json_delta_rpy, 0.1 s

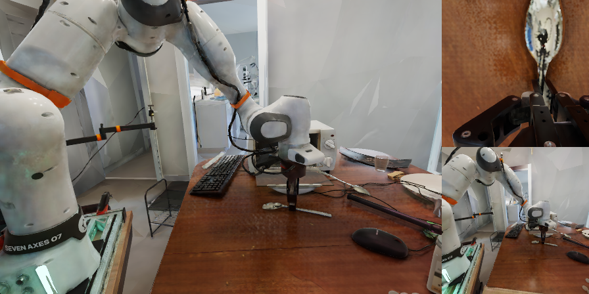R 608 79 18, 0 0 -100, 59 81 0, 10. Camera 253 -460 407, 23 93 -28, 96 -26 -7

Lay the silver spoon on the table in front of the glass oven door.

{"arm": {"grip": 0.05}}
